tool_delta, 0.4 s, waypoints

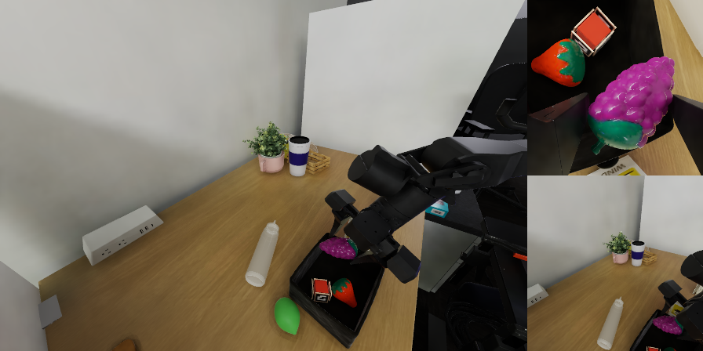R 159 350 251, -46 89 7, -52 -33 79, 56. Camera 652, -2 53 85, 100 4 0

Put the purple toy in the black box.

R492492525502498500494
